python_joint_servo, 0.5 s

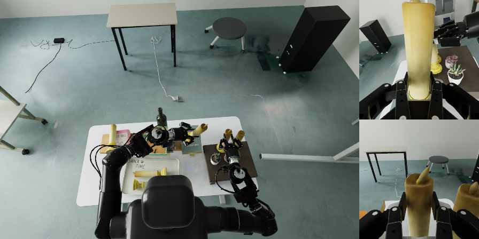R joints -3 -42 86 118 62 -18 25, 455 -359 324, 98 -1 -18, -1 -100 -1, 40. L joints -108 1 22 -56 -104 -1 26, 462 -167 355, 25 -86 -44, -96 -16 -24, 41. Camera -82 -48 1383, 53 -2 -85, -4 -100 0
right.servo_j([-0.053, -0.729, 1.499, 2.057, 1.086, -0.313, 0.431])
right.gripper.move(0.040)
left.servo_j([-1.882, 0.018, 0.388, -0.972, -1.813, -0.026, 0.458])
left.gripper.move(0.041)

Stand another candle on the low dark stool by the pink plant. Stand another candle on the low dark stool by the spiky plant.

right.servo_j([-0.118, -0.709, 1.478, 2.056, 1.028, -0.241, 0.410])
right.gripper.move(0.000)
left.servo_j([-1.883, 0.018, 0.385, -0.968, -1.816, -0.024, 0.462])
left.gripper.move(0.000)
